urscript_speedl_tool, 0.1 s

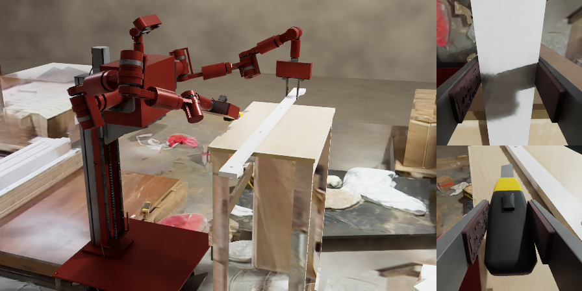R 53 515 1743, 50 43 75, 83 1 -56, 34. L 356 566 2247, -1 100 0, 94 1 -34, 44. Camera 587, 0 34 94, 100 0 0

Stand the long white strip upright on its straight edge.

speedl(in_tool([0.094, -0.049, 0.299, 0.00, 0.00, 0.00]), a=5) # right
rq_move(255) # right
speedl(in_tool([0.000, 0.000, 0.000, 0.00, 0.00, 0.00]), a=5) # left
rq_move(255) # left
